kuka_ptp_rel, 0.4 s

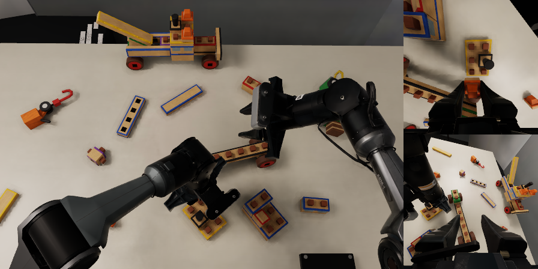R joints 10 96 -76 45 63 -95, 344 -95 224, 20 65 -73, 98 -10 18, 45. L joints -43 111 -79 -2 62 91, 239 8 69, 2 -1 -100, -65 76 -2, 31. Camera 9 5 865, 43 -1 -90, 0 -100 1

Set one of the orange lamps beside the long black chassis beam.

R: GRIP(45.7)
L: PTP_REL {A1 0.08, A2 0.49, A3 1.66, A4 -0.05, A5 -1.96, A6 0.17}
L: GRIP(18.2)
